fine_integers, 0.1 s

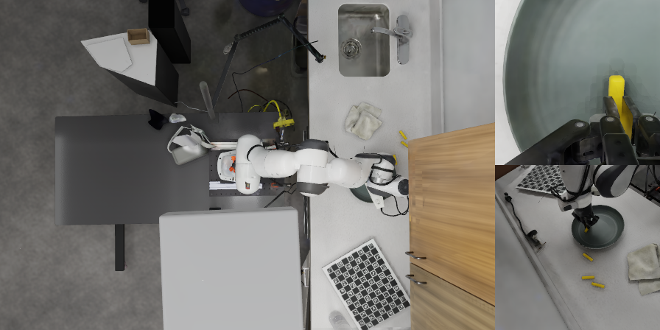R 651 -102 26, 0 1 -100, -42 91 0, 11. Camera -26 -46 2010, 1 2 -100, 100 -1 1
65095,-10165,2641,-6667,30637,80,1051

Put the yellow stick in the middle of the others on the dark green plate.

65117,-10375,2540,-6699,30691,73,0
